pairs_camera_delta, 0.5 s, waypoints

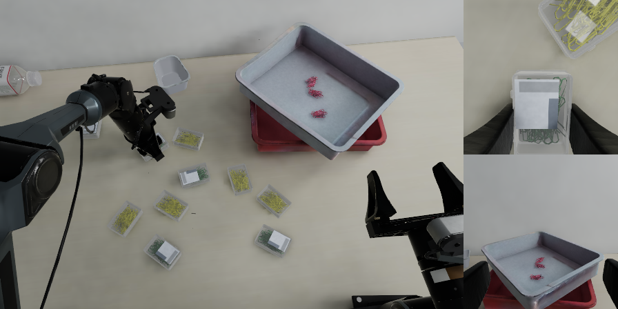R 264 34 513, -14 -88 46, 99 -12 8, 100. L -193 -21 817, 12 41 90, 62 68 -39, 42. Camera 721, 1 -49 -87

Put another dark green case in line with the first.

R: position x=+0 y=+0 z=+0 | L: position x=-10 y=-20 z=-37 grip=-42
